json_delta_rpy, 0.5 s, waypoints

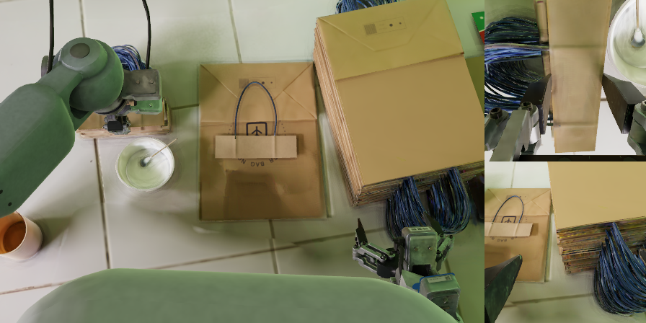R 288 -219 219, 78 10 -61, 14 -99 2, 101. L 477 233 98, 16 1 -99, -98 -10 -16, 44. Camera 91 3 1196, 27 1 -96, 5 -100 0

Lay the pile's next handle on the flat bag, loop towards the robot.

{"left": {"position": {"x": 4.4, "y": 2.1, "z": 6.6}, "rotation": {"roll": 0.0, "pitch": -0.5, "yaw": 0.0}, "grip": 0.30}}
